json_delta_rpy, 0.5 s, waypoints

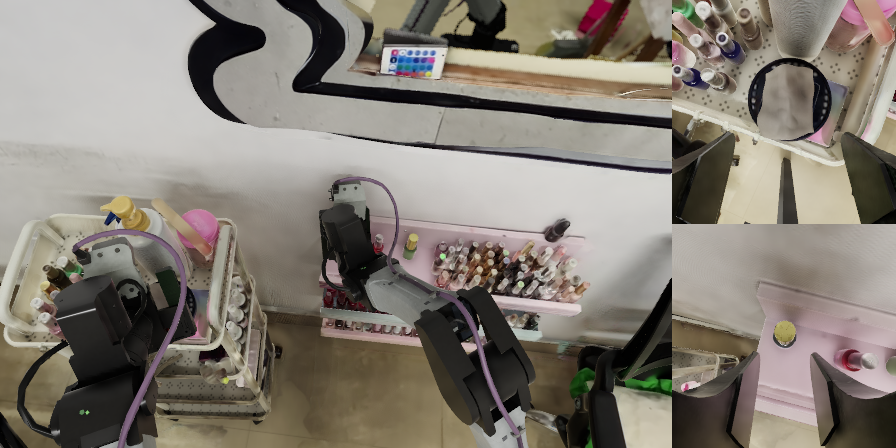R 497 66 118, 82 18 -55, 22 -98 0, 42. L 231 334 312, 72 31 -62, 40 -92 1, 87. Camera 18 49 988, 50 3 -87, 9 -100 2

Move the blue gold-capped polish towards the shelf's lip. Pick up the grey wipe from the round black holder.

{"right": {"position": {"x": 30.3, "y": 10.5, "z": -48.4}, "rotation": {"roll": -0.3, "pitch": 0.5, "yaw": 0.1}, "grip": 0.47}, "left": {"position": {"x": 32.7, "y": 15.7, "z": -46.0}, "rotation": {"roll": 0.2, "pitch": -0.1, "yaw": -0.4}}}
